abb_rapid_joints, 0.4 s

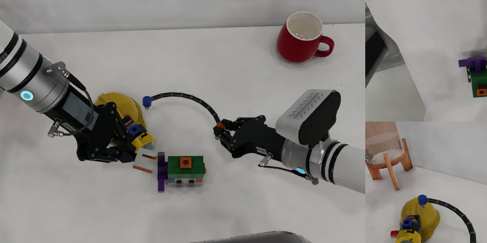R joints 6 92 -125 -99 60 23 -14, 379 -88 131, 57 60 -56, 62 -76 -18, 15. L joints -61 -89 99 53 -94 -104 258, 313 77 237, -31 -54 -78, 93 -36 -13, 9. Camera 98 21 775, 43 -5 -90, -12 -99 0
T_ROB_R: MoveAbsJ [6.1,91.9,-124.5,-99.0,60.4,22.8,-14.0], vmax, fine, tool0;
T_ROB_R: g_MoveTo 15.4;
T_ROB_L: MoveAbsJ [-60.8,-89.2,99.4,52.7,-93.6,-104.4,258.5], vmax, fine, tool0;
T_ROB_L: g_MoveTo 9.5;

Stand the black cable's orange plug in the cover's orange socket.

T_ROB_R: MoveAbsJ [0.8,98.1,-126.1,-108.1,44.6,26.5,-13.3], vmax, fine, tool0;
T_ROB_R: g_MoveTo 0.0;
T_ROB_L: g_MoveTo 0.0;
